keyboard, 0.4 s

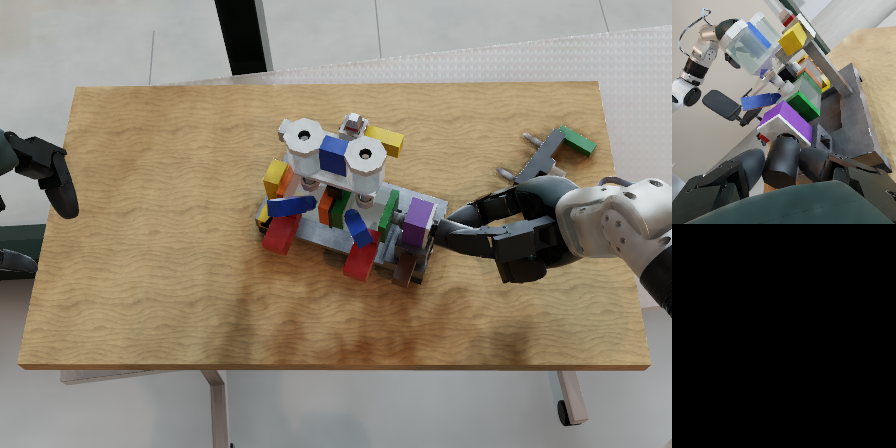R 94 639 322, -99 12 -4, 5 68 73, 25, tips -26 61 124, -24 93 121, -53 37 50. L -256 555 282, 58 74 -34, 37 14 92, 48, tips 21 51 121, 23 107 118, 49 35 47. Camera 803, -3 89 46, 100 3 0

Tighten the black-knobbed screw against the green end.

R> d1 f1 z20 thumb -1 -4 1 index -1 3 1 L> z6
